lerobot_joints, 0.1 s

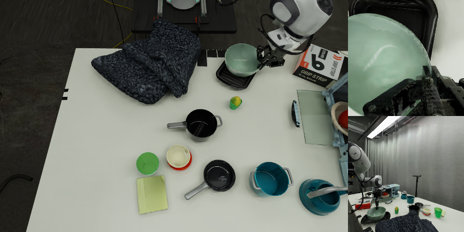R joints 29 34 7 -101 -12 123 70, 508 326 71, -11 -21 -97, 45 86 -24, 7. Camera 1143 -62 840, -45 1 -89, 0 100 1
{"j1.pos": 28.8, "j2.pos": 33.6, "j3.pos": 6.6, "j4.pos": -101.1, "j5.pos": -11.5, "j6.pos": 122.6, "j7.pos": 70.4, "grip.pos": 8}

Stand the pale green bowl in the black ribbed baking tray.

{"j1.pos": 28.8, "j2.pos": 33.7, "j3.pos": 6.5, "j4.pos": -101.1, "j5.pos": -11.5, "j6.pos": 122.6, "j7.pos": 70.3, "grip.pos": 30}
